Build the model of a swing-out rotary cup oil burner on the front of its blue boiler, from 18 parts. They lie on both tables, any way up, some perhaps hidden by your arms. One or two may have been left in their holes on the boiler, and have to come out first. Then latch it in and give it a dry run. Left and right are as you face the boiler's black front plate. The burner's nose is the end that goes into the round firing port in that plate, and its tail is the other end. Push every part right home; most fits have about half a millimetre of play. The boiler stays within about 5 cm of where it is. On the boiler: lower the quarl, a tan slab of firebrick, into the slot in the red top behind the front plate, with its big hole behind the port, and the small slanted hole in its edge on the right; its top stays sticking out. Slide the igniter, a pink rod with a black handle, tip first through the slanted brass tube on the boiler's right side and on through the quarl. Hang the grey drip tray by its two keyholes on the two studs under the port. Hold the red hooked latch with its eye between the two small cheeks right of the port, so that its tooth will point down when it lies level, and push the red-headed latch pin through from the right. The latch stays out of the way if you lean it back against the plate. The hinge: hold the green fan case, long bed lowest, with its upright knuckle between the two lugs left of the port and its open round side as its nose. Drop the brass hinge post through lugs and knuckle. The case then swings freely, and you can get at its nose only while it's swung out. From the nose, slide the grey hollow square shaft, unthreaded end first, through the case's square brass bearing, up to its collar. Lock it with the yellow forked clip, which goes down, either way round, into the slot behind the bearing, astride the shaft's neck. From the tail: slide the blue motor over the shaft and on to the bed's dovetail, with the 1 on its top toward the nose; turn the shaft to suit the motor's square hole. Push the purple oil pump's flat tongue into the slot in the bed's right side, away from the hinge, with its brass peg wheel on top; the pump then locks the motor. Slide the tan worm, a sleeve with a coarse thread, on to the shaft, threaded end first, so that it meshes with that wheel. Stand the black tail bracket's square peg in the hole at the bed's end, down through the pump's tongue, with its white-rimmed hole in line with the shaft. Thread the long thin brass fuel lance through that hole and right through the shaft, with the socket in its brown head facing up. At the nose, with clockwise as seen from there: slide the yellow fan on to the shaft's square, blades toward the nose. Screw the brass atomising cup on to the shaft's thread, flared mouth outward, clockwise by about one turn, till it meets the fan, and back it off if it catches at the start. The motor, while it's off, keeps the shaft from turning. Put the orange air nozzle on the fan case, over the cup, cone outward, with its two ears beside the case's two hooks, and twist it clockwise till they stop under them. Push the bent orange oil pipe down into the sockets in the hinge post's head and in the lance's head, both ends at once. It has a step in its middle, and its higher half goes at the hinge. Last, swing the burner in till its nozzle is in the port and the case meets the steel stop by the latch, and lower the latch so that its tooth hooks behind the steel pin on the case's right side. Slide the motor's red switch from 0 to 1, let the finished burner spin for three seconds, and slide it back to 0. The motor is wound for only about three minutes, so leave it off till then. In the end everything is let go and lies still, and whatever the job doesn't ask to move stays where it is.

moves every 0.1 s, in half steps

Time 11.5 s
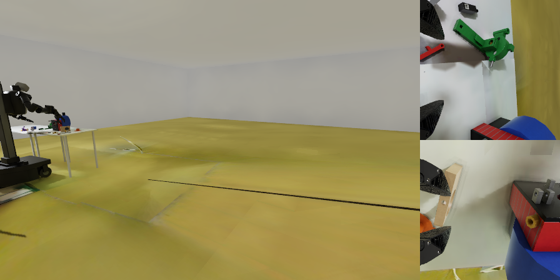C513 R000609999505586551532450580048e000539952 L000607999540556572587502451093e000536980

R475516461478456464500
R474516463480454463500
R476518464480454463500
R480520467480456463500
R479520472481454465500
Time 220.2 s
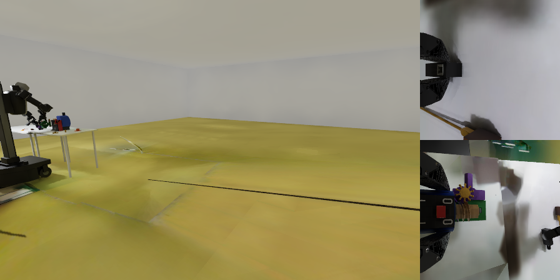C513 R000616999457587525548498588062e000545999 L000647999516587547405500531022e000527999

L501500502500500500479
L499500503500500500479
L499492503
L501486502
L501466502
L502452504
L501442508
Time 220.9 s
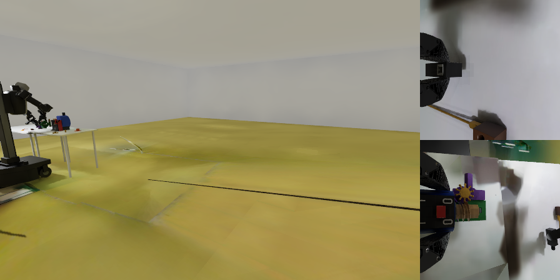C513 R000616999457587525548498588062e000545999 L000641999515587547405500531022e000524999

L503442507
L503462507
L503484507
L503496503
L503496503
L502496504
L502496504
L502496504
L502496504
L502496504
L502496504
L502498504
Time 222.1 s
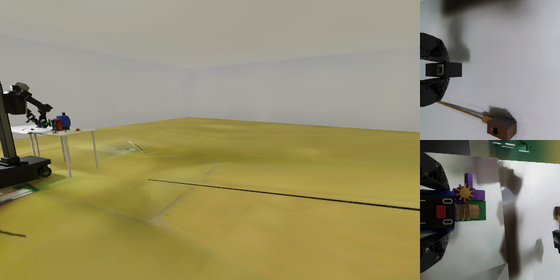C513 R000616999457587525548498588062e000545999 L000635999516587547405500531022e000520999

hold
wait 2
L502492499491494495490
L503486497481488491490
L511472495471482488490
L519468488461478486490
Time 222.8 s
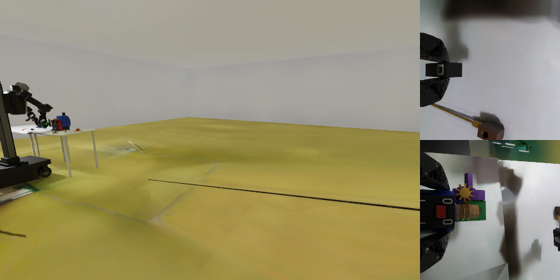C513 R000616999457587525548498588062e000545999 L000632999518593531403512520022e000519999

L535458474456474484490
L543454462452472483490
L557452445449472482490
L560452438450472484490
L567456426450472484490
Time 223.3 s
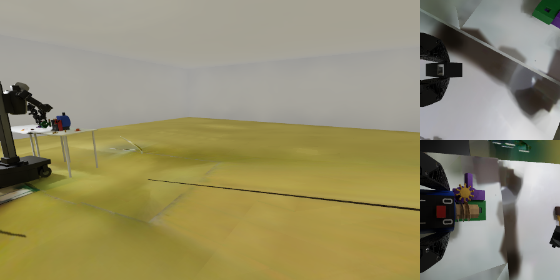C513 R000616999457587525548498588062e000545999 L000620999530595492405528485022e000520999

L569460421450472484490
L568468410449472487490
L567474402447472488490
L571476396448470485490e480522474
L566482400449468487490e474520470
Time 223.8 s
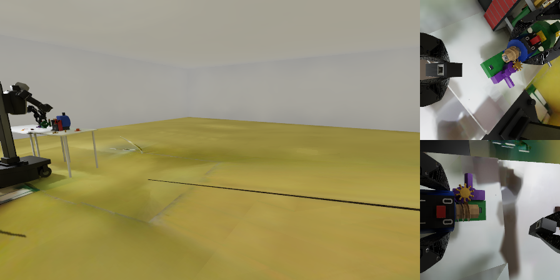C513 R000616999457587525548498588062e000545999 L000610999550578462420525446022e000523999

L565484407451466486490
L562488415453464485490
L548496430458464487490
L539504442463466490490
L531508461472472490490
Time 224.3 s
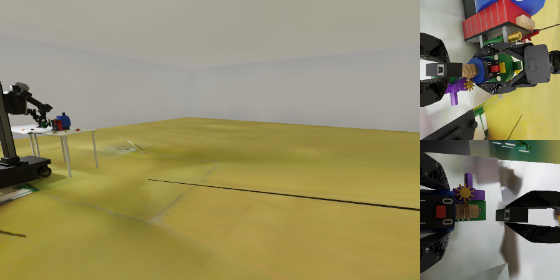C513 R000616999457587525548498588062e000545999 L000607999573554458445508417022e000526999

L524510470477476492490
L525508476488486497490
L526506474
L517502484
L507502491
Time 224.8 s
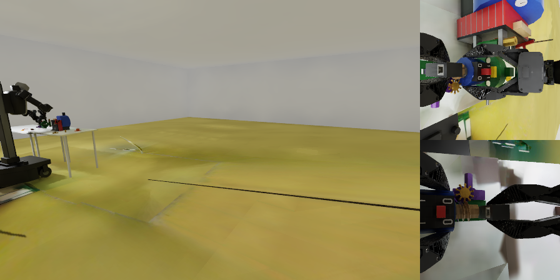C513 R000616999457587525548498588062e000545999 L000608999578549460453503412022e000527999

L500502496
L500502496
L498502496
L499502498
L499504498
L499502498
L498502496
L499502498
L499502498
L499502498
L499502498
L497516497
L496528495
